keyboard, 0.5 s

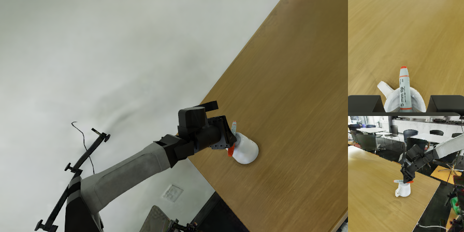R -165 445 379, 31 73 61, 88 1 -47, 18. Camera 547, -46 46 76, 71 71 0

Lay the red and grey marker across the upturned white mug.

> z15
